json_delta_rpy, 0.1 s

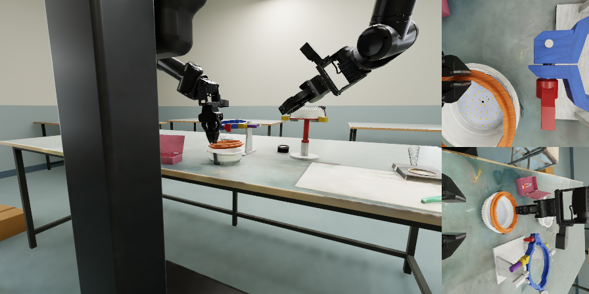R 270 -293 205, 14 81 -57, 99 -17 0, 39. L 288 -2 80, 0 -9 -100, -1 -100 9, 7. Camera -479 -451 212, 87 47 -18, 47 -88 0

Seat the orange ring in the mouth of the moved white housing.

{"left": {"position": {"x": 0.3, "y": -1.4, "z": -2.1}, "rotation": {"roll": -0.7, "pitch": -0.1, "yaw": 0.2}, "grip": 0.00}}
